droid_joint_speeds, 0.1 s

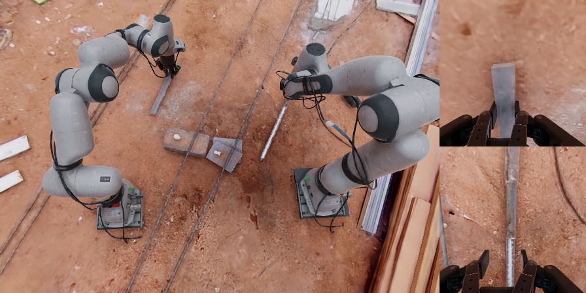R joints 27 1 -13 -149 1 149 41, 425 -367 126, 0 0 -100, -47 -88 0, 52. L joints -3 53 -24 -82 23 119 -7, 627 244 33, -17 8 -98, -44 -90 0, 29. Camera -167 15 1263, 29 -2 -96, -5 -100 0

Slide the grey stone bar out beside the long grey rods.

[0.00, 0.00, 0.00, 0.00, 0.00, 0.00, 0.00, 0.41, 0.01, 0.05, 0.01, 0.04, 0.02, 0.01, 0.03, 1.00]
